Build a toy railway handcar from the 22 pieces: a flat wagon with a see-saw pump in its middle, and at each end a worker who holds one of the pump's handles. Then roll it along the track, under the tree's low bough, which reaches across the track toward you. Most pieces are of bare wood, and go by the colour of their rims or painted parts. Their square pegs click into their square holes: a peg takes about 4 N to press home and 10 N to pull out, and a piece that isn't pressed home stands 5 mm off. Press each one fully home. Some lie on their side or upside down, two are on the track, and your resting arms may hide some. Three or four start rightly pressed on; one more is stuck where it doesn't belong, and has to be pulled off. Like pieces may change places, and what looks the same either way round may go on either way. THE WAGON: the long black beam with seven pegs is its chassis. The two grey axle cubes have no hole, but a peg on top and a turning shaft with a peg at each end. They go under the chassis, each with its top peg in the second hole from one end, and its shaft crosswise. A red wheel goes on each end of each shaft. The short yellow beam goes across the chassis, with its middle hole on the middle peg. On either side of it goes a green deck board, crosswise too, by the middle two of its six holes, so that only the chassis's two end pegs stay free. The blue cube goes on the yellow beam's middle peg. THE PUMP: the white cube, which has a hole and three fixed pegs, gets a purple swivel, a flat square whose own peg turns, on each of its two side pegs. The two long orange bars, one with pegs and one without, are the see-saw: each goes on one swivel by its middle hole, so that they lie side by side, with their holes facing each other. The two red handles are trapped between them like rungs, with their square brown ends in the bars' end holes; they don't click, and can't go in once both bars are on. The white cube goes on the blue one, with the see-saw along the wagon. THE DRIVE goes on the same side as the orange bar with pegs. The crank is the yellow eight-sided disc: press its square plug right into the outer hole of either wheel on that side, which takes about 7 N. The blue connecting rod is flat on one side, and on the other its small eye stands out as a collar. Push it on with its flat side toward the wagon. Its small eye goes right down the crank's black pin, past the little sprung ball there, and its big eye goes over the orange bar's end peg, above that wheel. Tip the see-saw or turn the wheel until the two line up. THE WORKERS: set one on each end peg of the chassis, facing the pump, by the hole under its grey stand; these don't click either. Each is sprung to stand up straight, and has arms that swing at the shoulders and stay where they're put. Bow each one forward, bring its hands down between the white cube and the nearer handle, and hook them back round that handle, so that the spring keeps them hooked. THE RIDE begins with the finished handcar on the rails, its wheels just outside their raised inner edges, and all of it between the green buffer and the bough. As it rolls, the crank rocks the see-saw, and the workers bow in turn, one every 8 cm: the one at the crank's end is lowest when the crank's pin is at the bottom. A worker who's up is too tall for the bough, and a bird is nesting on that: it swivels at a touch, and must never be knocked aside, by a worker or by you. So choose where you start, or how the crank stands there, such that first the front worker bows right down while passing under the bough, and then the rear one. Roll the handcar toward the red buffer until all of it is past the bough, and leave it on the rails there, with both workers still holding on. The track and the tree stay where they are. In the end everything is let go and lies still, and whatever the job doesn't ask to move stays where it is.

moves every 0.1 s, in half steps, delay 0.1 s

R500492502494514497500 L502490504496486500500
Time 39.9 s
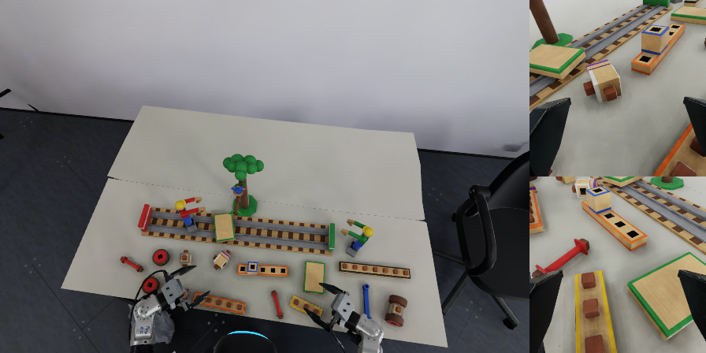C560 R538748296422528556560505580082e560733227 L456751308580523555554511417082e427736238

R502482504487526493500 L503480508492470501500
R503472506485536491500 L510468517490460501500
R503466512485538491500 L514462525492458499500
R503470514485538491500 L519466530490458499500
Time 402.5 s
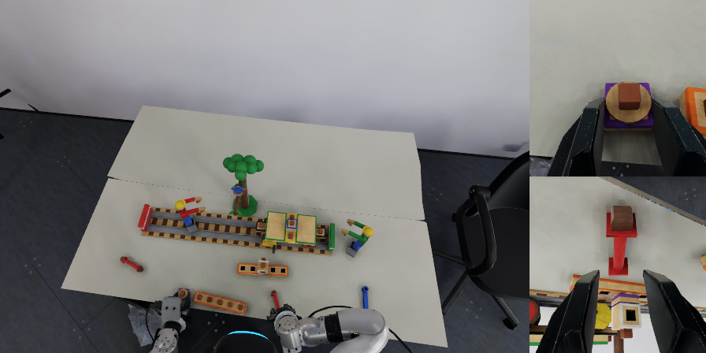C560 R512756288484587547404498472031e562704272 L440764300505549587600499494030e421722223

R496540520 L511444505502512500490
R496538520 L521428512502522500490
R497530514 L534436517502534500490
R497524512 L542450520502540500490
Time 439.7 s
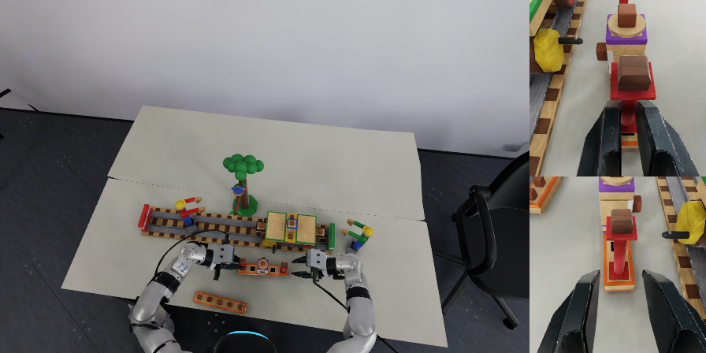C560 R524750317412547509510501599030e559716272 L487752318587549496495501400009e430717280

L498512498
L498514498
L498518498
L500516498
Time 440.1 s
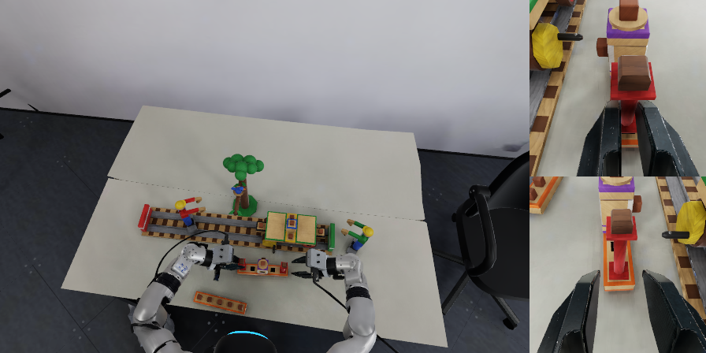C560 R524750317412547509510501599030e559716272 L487754319588548496495500400009e431718280

L500518498
L498518496
L498516496
L498516496494498505492
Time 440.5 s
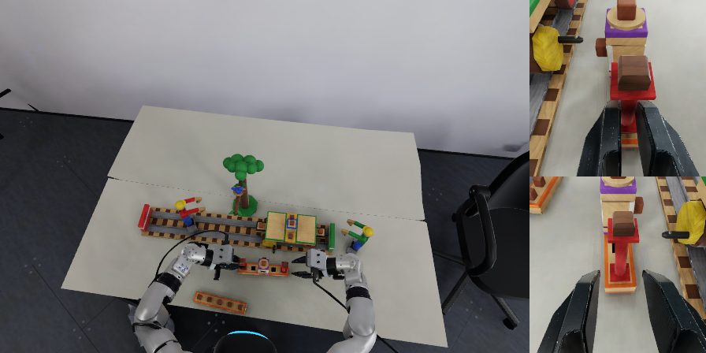C560 R524750317412547509510501599030e559716272 L487754319588547495494502400009e432719280

L498516496494498505492
L498516496494498505492
L498516496496498504492
L498516496496498504492
L498516496496498504492
L498516496496498504492
L498516496496498504492
L498516496496498504492
L498516496496498504492
L498516496496498504492
L500516496496504504492
L501516494496510504492
L498516496496504504492
L494514499496494504492
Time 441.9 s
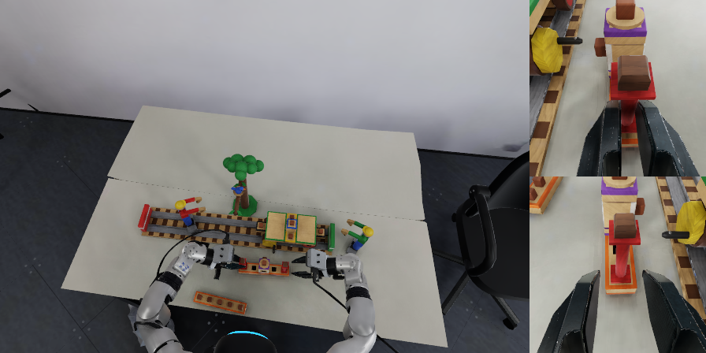C560 R524750317412547509510501599030e559716272 L487754319588547493492501400009e432719281

L492514497496486504492
L489514495494482505492
L495510492496494504492
L501500490498508502492
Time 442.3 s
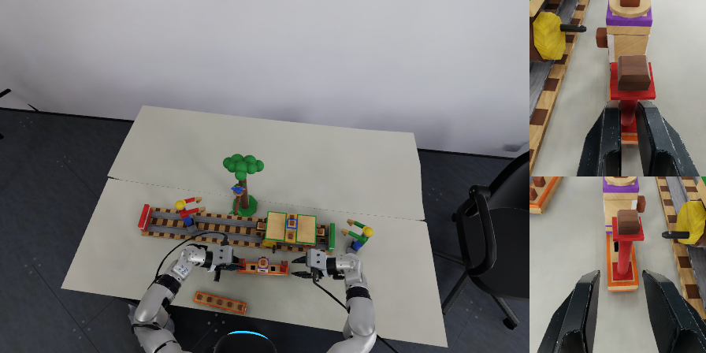C560 R524750317412547509510501599030e559716272 L486756319588548500500500400009e431720279

L501502494498510500492
L502500498500508500492
hold
hold
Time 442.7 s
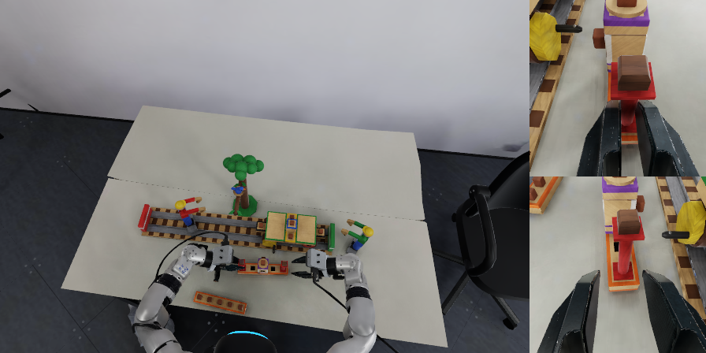C560 R524750317412547509510501599030e559716272 L486756319588548496496499400009e431720280

hold
hold
L502500498500500500522
L500498500500500498522
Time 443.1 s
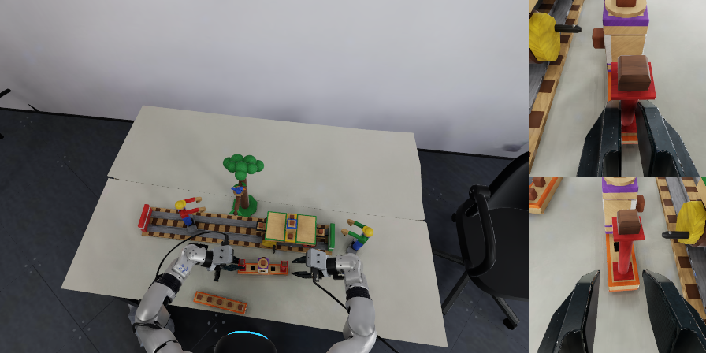C560 R524750317412547509510501599030e559716272 L486756318587549496495499400013e432720280

L502496500500500498517
L500496502
L500496502
L500496502
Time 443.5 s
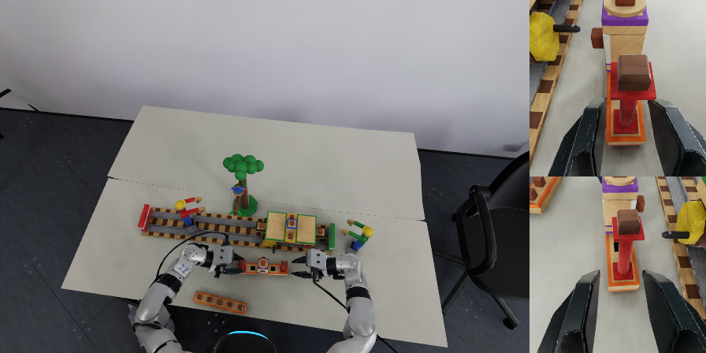C560 R524750317412547509510501599030e559716272 L487756318587548495495499400030e431720280

L486488501
L472480503
L462472504
L460470504
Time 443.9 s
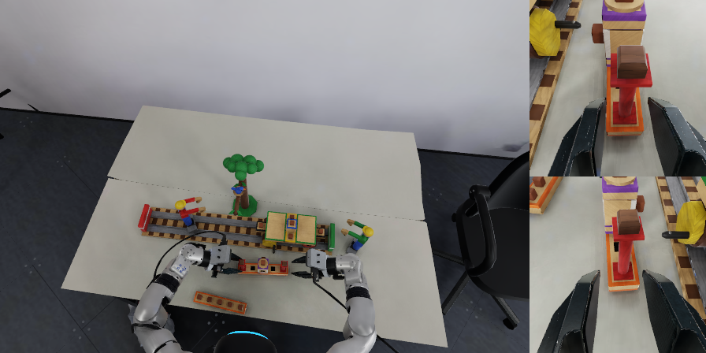C560 R524750317412547509510501599030e559716272 L484755318587549495495499400030e430719279

L454478482503506506500
L448486461504512518500
L446492441504514522522
L449498433502516520522
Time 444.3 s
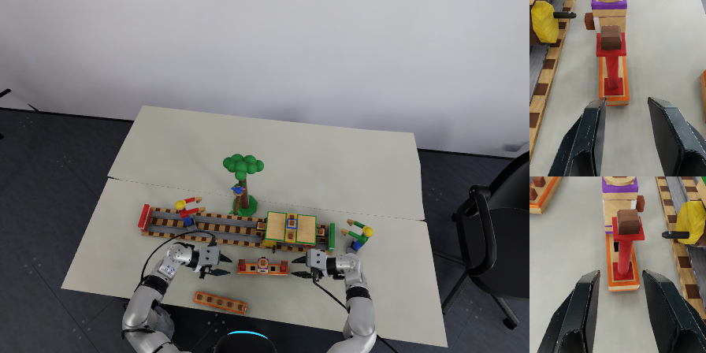C560 R524750317412547509510501599030e559716272 L474752314583556492491500400039e424714275

L460500444501512514513
L463498449503512512500
L465500449503510512500
L463502451503508512500
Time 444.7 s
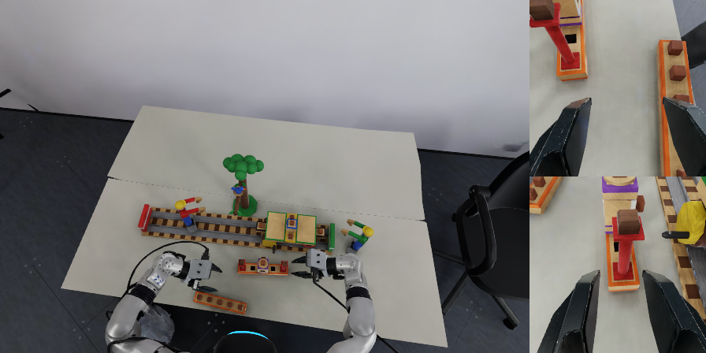C560 R524750317412547509510501599030e559716272 L466752304576563487484499401051e419709269

L476500464503508508500
L489508473501506506500
L498514476501504506500
L498518478501502506500
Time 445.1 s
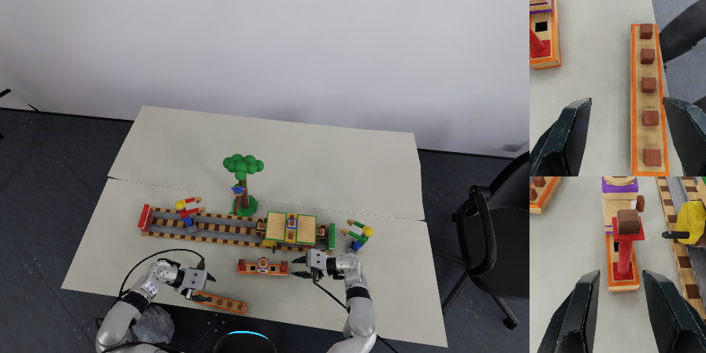C560 R524750317412547509510501599030e559716272 L464753299574566485480500402051e416706266

L496514480501502506500
L496512484
L496512484501502506500
L496512484
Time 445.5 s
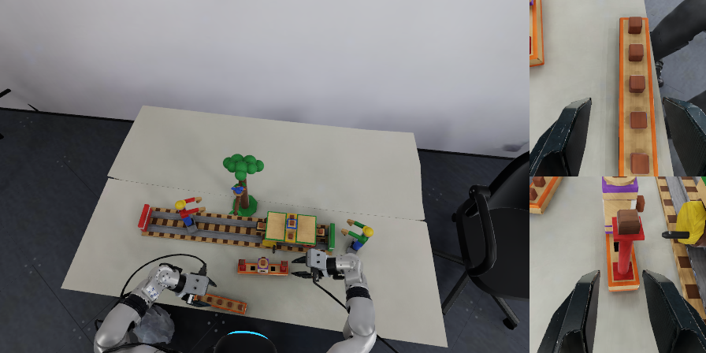C560 R524750317412547509510501599030e559716272 L464756296572568484479500402051e416705265

L496512484501502506500
L495510488
L495506494
L494504497
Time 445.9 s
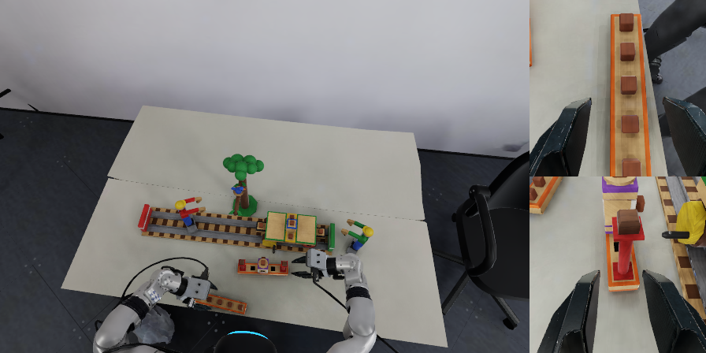C560 R524750317412547509510501599030e559716272 L464757294570569484477500403051e416705264

L494502499
L494502499
L494502499
L494502499
L494502499
L494502499
L494502499
L494502499
L496502498
hold
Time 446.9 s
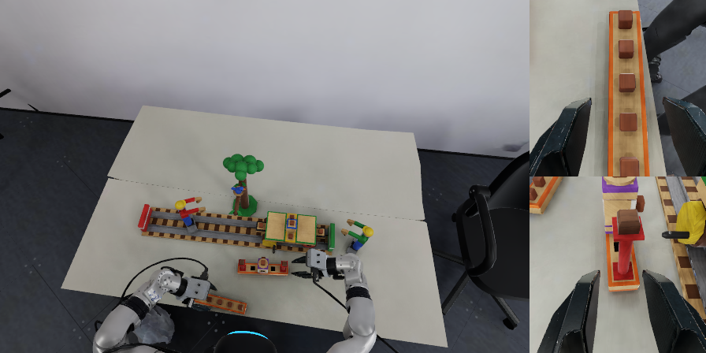C560 R524750317412547509510501599030e559716272 L464757294570570484478500403051e416705264

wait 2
L508512497
L516522494504500500500
L520524494
L520520494
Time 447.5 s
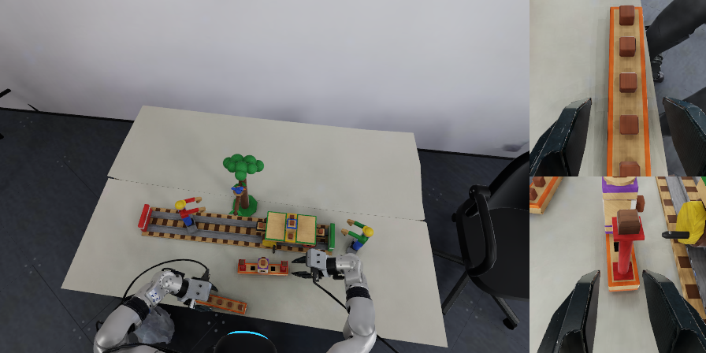C560 R524750317412547509510501599030e559716272 L465760293570570485478501402051e416707265

L518516496
L516514494
L516514494
L516512494
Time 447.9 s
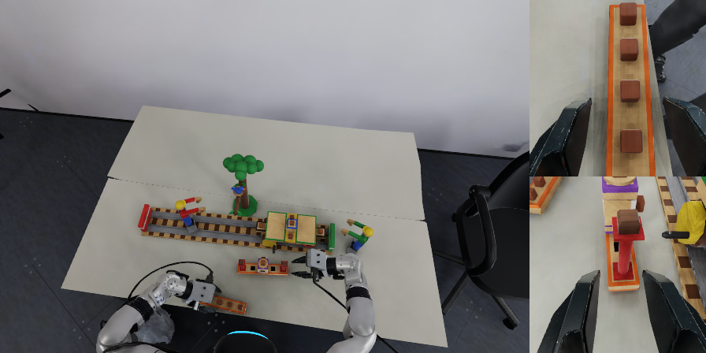C560 R524750317412547509510501599030e559716272 L467763293570570486478502402051e416709265

L515514492
L512510495
L510506495
L506502495
